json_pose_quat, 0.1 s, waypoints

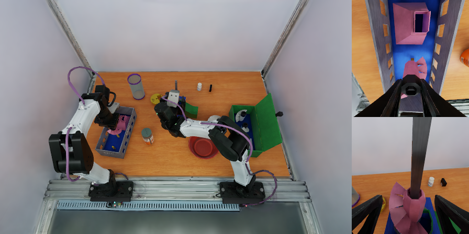R 416 9 182, 97 -15 -20, -16 -99 1, 74. L 282 319 129, 7 1 -100, -15 -99 -2, 27. Camera -160 -12 966, 51 2 -86, 1 -100 -1
{"right": {"position": [0.416, 0.009, 0.182], "rotation": [0.052, 0.774, -0.058, 0.629], "gripper": 0.074}, "left": {"position": [0.282, 0.319, 0.129], "rotation": [0.007, -0.996, 0.076, -0.036], "gripper": 0.027}}

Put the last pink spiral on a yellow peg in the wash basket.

{"right": {"position": [0.420, 0.012, 0.182], "rotation": [0.044, 0.773, -0.059, 0.631]}, "left": {"position": [0.283, 0.317, 0.130], "rotation": [0.005, -0.996, 0.082, -0.040], "gripper": 0.020}}
